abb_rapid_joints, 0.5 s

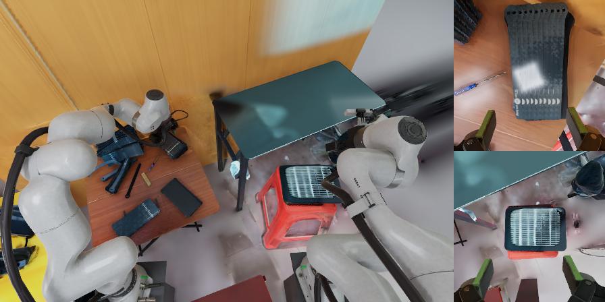R joints -4 -63 -8 -161 -2 126 -6, 347 -446 389, 47 2 -88, -1 -100 -2, 91. L joints 26 35 -41 -106 39 132 -80, 647 265 111, 10 7 -99, 72 -70 2, 91. Camera -152 -7 1140, 57 -3 -82, -6 -100 -1
T_ROB_R: MoveAbsJ [-3.9,-62.5,-8.3,-160.5,-2.2,125.6,-6.1], vmax, fine, tool0;
T_ROB_R: g_MoveTo 90.8;
T_ROB_L: MoveAbsJ [25.7,35.2,-41.5,-106.1,38.8,132.4,-80.3], vmax, fine, tool0;
T_ROB_L: g_MoveTo 90.8;

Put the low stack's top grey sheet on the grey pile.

T_ROB_L: MoveAbsJ [23.6,40.4,-39.2,-99.5,37.9,130.0,-76.3], vmax, fine, tool0;
